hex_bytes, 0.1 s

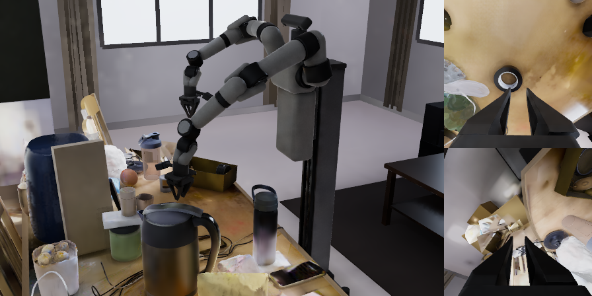R -141 633 2169, 0 100 -1, -36 -1 -93, 21. L -151 780 1634, -6 100 6, 63 -1 78, 29. Camera 845, 0 34 94, 100 0 0

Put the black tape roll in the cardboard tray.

800800800800800800C417F57FA861800800800ACC
